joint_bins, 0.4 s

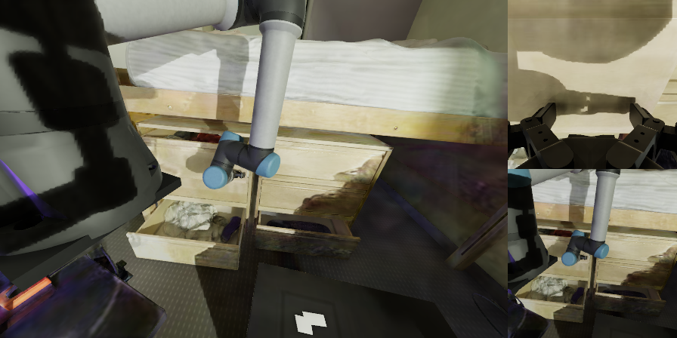R joints -194 -19 115 -66 62 165, 541 127 -582, 85 28 -45, 31 -95 0, 85. Camera -62 -218 -172, 82 31 -48, 39 -92 7

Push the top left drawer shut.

133 136 117 117 129 137 255
